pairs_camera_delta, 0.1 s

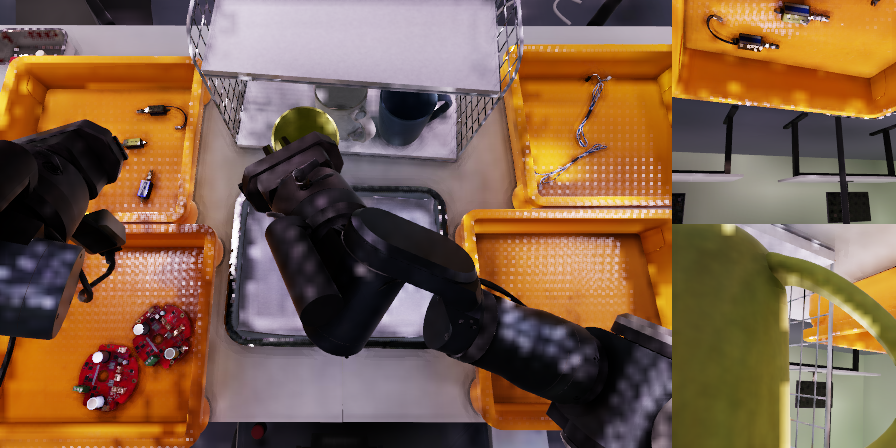R -77 -98 487, -40 -59 70, -87 48 -9, 10. L -304 -94 430, -27 -51 82, -94 33 -11, 36. Camera 602, 0 -28 -96

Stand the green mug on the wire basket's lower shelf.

R: position x=-4 y=-8 z=+6 rotation rx=-0.1 ry=-0.2 rz=+0.2 grip=-10 | L: position x=+0 y=+0 z=+0 rotation rx=+0.0 ry=+0.1 rz=-0.1 grip=+1
